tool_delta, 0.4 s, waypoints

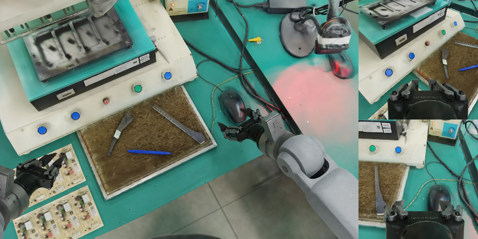R 149 975 386, -41 68 61, 84 2 54, 79. L -313 894 243, 22 72 66, 95 1 -32, 23. Camera 1037, 0 93 36, 100 0 0

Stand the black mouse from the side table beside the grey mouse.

R502539514489489509514 L500500500500500500499
